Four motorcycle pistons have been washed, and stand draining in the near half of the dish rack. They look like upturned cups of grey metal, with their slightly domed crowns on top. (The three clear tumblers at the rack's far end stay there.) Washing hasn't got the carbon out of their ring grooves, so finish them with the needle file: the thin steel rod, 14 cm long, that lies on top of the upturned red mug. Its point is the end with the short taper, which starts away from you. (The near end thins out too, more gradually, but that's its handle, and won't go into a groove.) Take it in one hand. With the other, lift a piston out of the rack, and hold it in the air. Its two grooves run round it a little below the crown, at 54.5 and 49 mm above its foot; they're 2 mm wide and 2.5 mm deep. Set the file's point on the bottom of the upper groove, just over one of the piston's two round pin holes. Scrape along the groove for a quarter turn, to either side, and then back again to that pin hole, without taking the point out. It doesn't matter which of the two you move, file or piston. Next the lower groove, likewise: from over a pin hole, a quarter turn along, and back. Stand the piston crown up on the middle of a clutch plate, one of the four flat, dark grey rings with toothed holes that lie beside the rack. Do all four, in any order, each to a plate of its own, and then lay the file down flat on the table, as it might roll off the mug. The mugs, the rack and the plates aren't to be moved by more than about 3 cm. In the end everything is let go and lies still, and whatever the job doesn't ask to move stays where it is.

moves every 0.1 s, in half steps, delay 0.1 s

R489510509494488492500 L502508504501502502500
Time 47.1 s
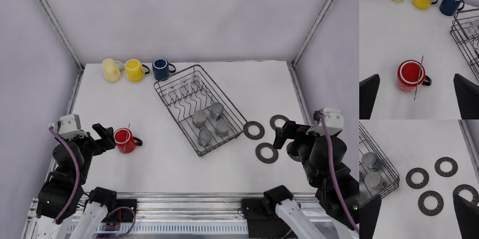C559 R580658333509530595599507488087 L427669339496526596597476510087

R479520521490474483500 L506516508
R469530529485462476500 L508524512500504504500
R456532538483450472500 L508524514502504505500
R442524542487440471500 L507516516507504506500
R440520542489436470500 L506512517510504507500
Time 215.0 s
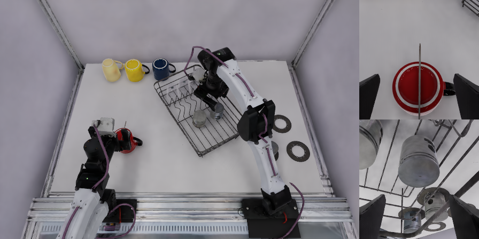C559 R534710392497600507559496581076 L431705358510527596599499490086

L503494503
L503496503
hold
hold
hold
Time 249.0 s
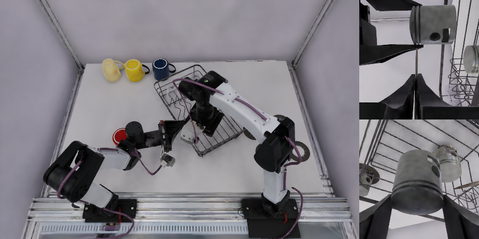C559 R520696362501600499413501549058 L498692359597503522497600502002

R507498501503522501490 L502504499477498493500
R504498498502520499490 L503502497484500494500
R503498501502514499490 L504500498491500495499
R503498503502512499490
R503498503502510499490
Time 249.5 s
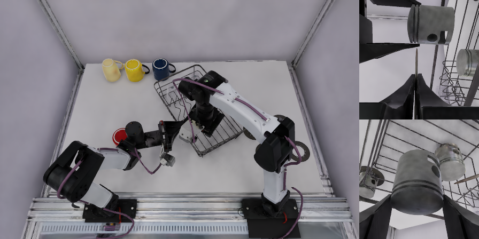C559 R520696362501600499416501555058 L498693359597503522499600492002

R505500502502508499490
R505500502502506499490
R503500503502506499490
R503500503
R503500503
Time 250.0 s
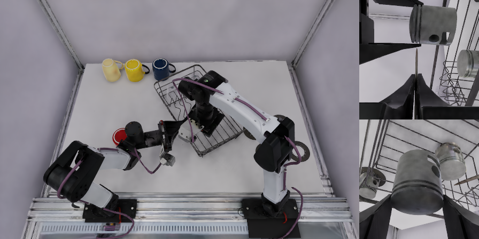C559 R520696362501600499418501557058 L498692359598502522500600491002

R503500503
R503500503
R503500503
L498504501
L498504501
L497504499
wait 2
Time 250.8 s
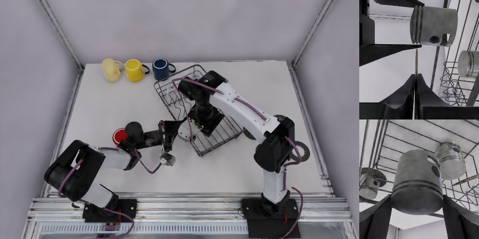C559 R520696362500600500419500558058 L499692359598501522501600491002

hold
hold
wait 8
R497498497 L505500496496502500499
R494498492500504500490 L509502491491502500499
R491498489 L510502489491504500500
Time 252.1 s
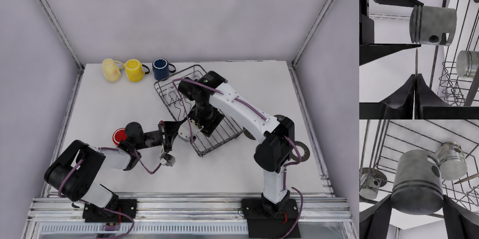C559 R520696362501600500419501558058 L499693358598501522501600491002

R490498487 L510502489493504499499
R490498487500504500490 L506500493495502498499
R491498489500506500490 L506498493
R494498492500506500490 L505498496
R494498492 L505498496497502499499
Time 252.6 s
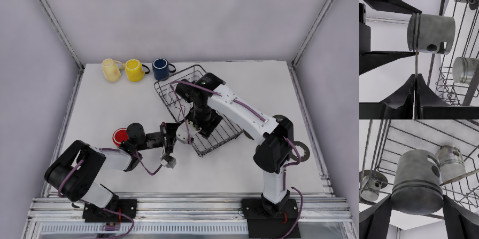C559 R519696360501600500419501559058 L500693357598502519500599488002

R496498495 L502496499496500500499
R496498495 L500498500495500498499
R496498495 L500498500490500498499
R496498495 L502500499488500497499
R496498495 L502500499486500498499
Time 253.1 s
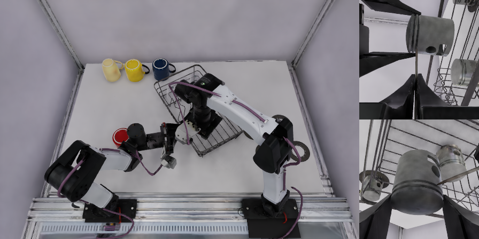C559 R519696360502600500420501560058 L501694356598502519501599485002

R496498495 L502500499485500496499
R496498495 L502500499486500498499
R494498496 L502500499486500498499
R494498496 L502500499490502498499
R494498496 L502500499493502499500
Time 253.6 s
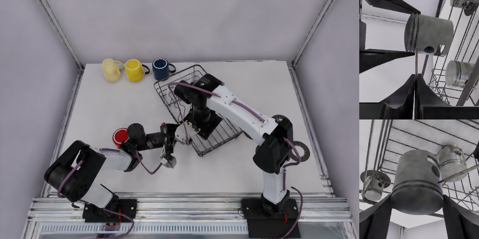C559 R519696359502600500421502561058 L501694356598502519502598478002

R495498498 L502496499503502501499
R496498500 L503494501512500501500
R494498501 L503494501512500501499
R495498502 L501494502512500501499
R495498502 L503494501509500500499
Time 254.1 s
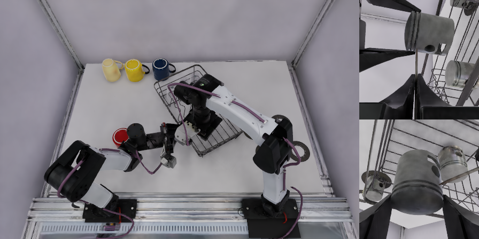C559 R519696359503600500421502561058 L500694356598502519502598479002

R495498502 L502494499507500501499
R495498502 L502496499507500501499
R496500502 L502496499
L502496499
L502496499
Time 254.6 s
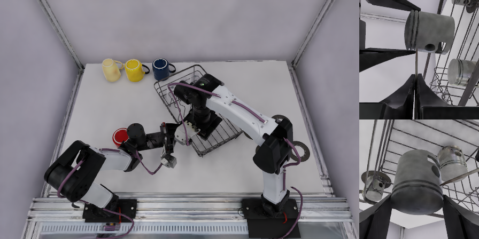C559 R519696359502600500421502561058 L500694357598502520502598482002

L504498498
L504498498
L502498499
L502498499
hold
R499500503 L502496499504502500499
R502500504 L500494500512502501499
R502502504 L500490500519502503499
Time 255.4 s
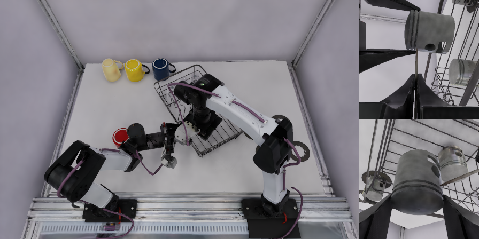C559 R519696358502600500421502561058 L500694356598502520501599483002

R499500503 L500488500523502503499
R499500503 L500488500526502504499
L500486500525502502499
L502488499521502502499
R498500501 L502488499513502501499
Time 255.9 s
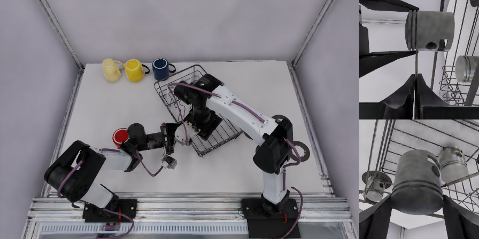C559 R519696358502600499421502561058 L501693356598503520498600494002

R499500503 L502492499499502498499
L502496499487502495499
L502496499487502495499
L502496499489502496499
L502494499494502496499
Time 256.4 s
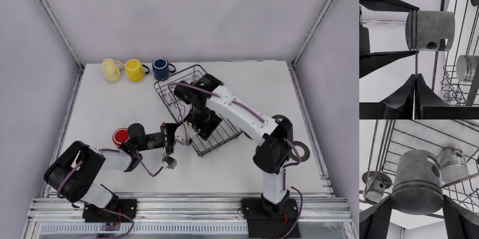C559 R519696358502600499421502561058 L500693356598503520498600494002

L502494499496502495499
L502494499
L502494499
L502494499
L502494499
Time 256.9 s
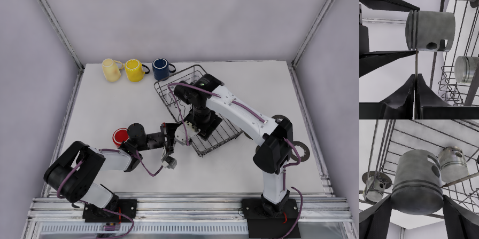C559 R519696358502600499421502561058 L500693356598503520499600491002

L502494499
L502496499
hold
hold
hold
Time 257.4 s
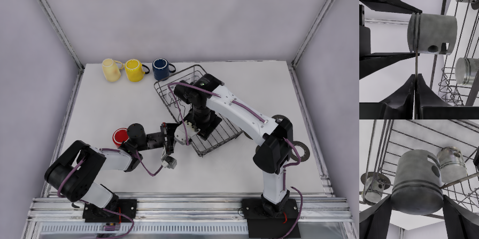C559 R518696359501600499421501561058 L501693356598502520500600491002

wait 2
R506500499502510499490 L500500500498500501499
R508500499502518499490 L500500500494500501499
R511500495500532500490 L501500497
R514500492500542500490 L505500496494502501500
R517500488500554500490 L507500492
